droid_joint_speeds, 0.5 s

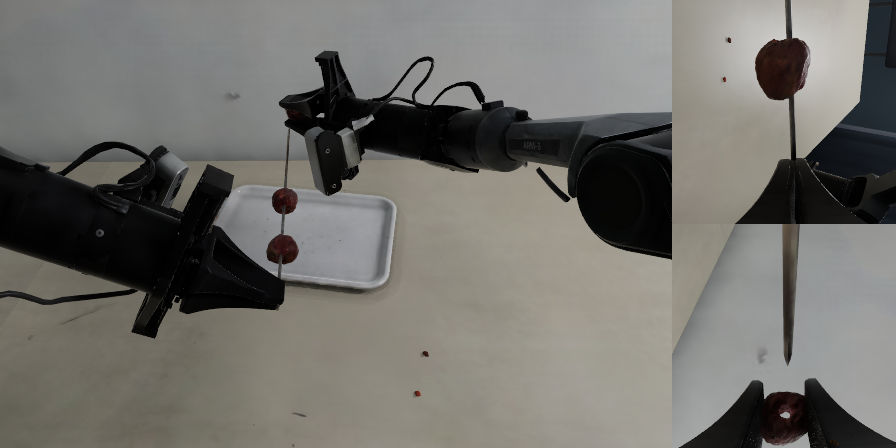R joints 11 145 -112 -65 -39 -41, 587 29 167, 58 80 -14, 0 17 99, 22. L joints -18 96 -50 -77 59 32, 268 36 177, 3 -86 -50, 2 -50 86, 2. Camera 1 -18 459, 77 -1 -63, -2 -100 -1

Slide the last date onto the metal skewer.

[0.01, -0.10, 0.20, -0.03, -0.16, -0.03, 0.80, 0.00, 0.00, 0.00, 0.00, 0.00, 0.00, 1.00]
